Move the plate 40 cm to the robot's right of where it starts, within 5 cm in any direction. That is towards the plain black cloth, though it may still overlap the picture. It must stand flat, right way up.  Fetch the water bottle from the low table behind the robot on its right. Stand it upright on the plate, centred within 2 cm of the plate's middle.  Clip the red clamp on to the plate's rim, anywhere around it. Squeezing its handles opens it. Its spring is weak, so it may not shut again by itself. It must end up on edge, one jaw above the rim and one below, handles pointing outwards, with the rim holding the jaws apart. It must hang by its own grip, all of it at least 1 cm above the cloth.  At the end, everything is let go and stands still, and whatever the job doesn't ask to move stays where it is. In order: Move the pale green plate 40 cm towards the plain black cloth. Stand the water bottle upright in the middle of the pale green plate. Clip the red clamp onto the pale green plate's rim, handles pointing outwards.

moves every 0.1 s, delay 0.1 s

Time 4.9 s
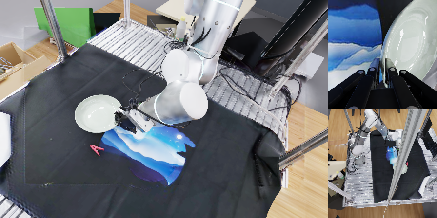C553 R465687369446579530569561462005e551523417

R448502535
R458507531
R474512520
R484516514
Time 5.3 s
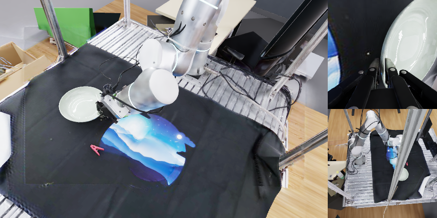C553 R451689378446579530568561460005e546524417

R492517508
R494516506
R496509505
R497503503
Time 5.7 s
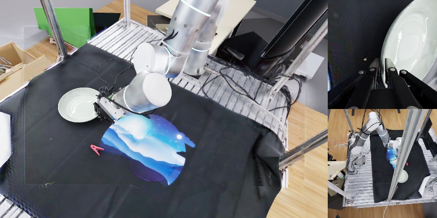C553 R450695380447579531568562460005e544527414

R498500500500500500521
R499500500500500500521
R499500500500500500521
R499500500500500500508
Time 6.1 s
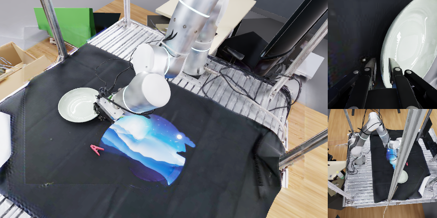C553 R449695380447579531568562460026e544527414

hold
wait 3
R505492496
R511483493
R516474498498500497540
